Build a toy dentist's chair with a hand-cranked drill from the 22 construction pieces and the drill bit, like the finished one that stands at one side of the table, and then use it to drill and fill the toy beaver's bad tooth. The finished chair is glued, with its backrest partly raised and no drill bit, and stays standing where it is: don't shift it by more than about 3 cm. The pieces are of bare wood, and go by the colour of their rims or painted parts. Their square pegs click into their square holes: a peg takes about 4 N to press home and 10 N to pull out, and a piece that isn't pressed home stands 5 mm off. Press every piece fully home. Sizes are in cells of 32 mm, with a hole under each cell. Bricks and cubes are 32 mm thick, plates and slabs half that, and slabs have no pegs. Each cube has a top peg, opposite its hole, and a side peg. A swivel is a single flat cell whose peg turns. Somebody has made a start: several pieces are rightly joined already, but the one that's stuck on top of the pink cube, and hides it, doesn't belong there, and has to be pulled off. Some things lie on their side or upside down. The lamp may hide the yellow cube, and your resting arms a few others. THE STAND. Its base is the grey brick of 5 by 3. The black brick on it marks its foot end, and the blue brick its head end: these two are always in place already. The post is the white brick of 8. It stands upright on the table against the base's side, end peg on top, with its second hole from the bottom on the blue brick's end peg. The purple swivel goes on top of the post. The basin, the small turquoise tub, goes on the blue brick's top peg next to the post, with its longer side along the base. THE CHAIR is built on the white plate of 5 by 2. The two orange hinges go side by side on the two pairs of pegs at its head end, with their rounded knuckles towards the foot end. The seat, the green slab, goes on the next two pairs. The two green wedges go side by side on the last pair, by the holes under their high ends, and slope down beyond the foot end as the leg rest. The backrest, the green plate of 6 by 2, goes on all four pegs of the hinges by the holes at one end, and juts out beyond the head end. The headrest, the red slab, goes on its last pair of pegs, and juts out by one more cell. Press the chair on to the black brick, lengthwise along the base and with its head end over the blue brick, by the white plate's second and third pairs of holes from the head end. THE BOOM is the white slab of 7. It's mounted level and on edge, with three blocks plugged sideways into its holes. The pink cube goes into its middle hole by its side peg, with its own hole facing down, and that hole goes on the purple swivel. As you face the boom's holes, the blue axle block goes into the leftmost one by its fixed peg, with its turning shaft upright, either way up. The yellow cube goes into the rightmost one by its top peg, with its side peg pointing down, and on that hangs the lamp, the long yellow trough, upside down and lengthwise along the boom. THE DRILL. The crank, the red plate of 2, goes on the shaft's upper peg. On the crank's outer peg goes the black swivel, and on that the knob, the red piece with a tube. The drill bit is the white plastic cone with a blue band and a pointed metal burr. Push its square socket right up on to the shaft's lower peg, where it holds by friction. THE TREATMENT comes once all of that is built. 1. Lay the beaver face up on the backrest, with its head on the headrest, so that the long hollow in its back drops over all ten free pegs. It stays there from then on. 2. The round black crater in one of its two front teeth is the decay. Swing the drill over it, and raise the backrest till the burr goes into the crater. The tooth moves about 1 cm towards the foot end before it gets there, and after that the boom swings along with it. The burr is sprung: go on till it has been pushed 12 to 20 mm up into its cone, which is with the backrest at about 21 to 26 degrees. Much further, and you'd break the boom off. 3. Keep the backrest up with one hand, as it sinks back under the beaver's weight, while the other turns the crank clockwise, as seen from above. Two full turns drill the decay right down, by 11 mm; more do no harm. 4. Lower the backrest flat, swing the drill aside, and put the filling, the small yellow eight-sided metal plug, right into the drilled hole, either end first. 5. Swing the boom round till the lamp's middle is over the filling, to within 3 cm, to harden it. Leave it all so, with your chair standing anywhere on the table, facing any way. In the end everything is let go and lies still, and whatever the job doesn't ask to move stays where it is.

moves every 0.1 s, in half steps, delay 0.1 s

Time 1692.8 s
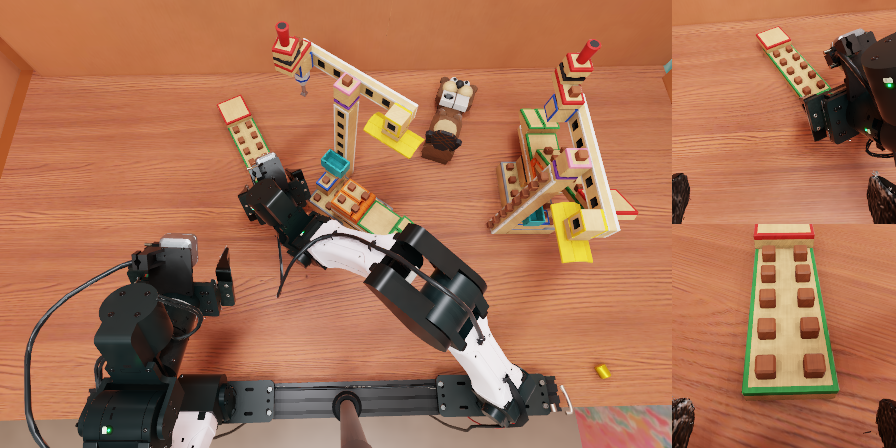C570 R464688346463551578590499544083 L447645294499550586600506498089

R489508516 L511526506494502489500
R487504516 L511526504492504490500
R486502520 L509526504491504492500
R488502518 L509526504491504492500
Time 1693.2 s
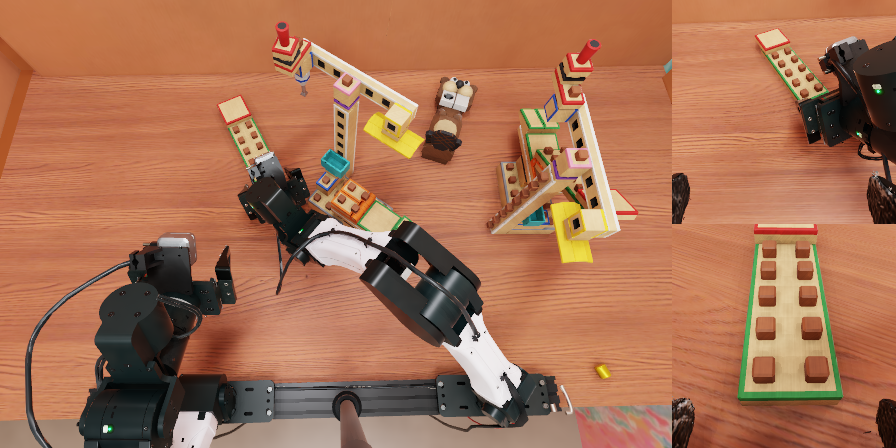C570 R463690347463551578590498544083 L448645295500550587600503499089

R492502513 L509526504491504492500
R492502509 L509526504491504492500
R492500509 L509526504491504494500
R493500507 L511526504493504495500
